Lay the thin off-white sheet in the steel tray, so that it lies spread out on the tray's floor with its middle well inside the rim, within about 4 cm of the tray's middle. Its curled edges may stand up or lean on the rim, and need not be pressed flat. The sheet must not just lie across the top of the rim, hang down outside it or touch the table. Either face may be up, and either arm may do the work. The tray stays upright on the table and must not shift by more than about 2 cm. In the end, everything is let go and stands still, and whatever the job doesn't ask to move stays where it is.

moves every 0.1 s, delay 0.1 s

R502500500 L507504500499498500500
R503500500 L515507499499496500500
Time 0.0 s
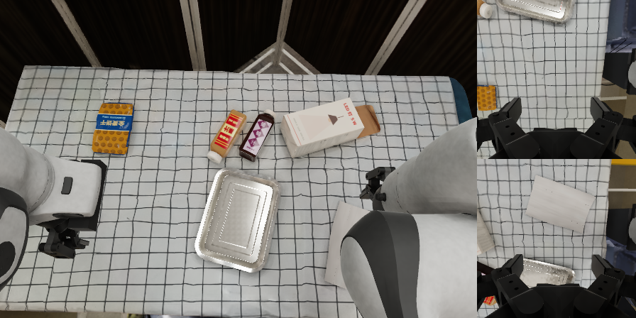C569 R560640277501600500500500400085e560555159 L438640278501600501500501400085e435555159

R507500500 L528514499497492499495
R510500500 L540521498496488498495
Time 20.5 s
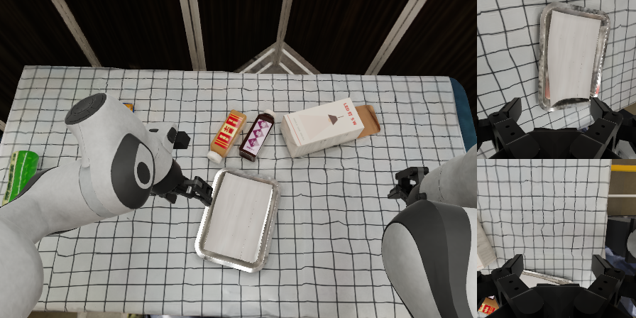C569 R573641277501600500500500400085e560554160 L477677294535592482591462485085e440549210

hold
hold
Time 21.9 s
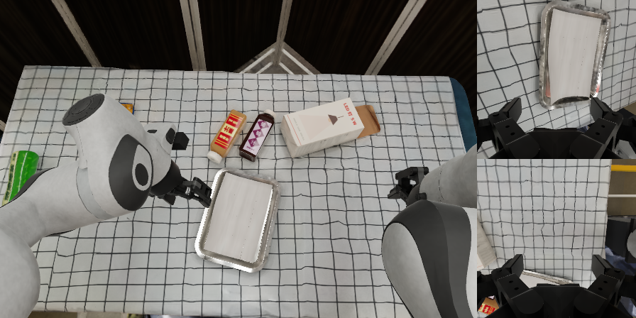C569 R573641277501600500500500400085e560554160 L477676293535592482591462485085e440548209

hold
hold
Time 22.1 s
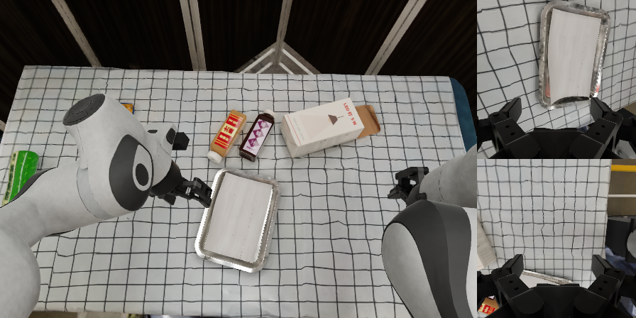C569 R573641277501600500500500400085e560554160 L477676293535592482591462485085e440548209

done
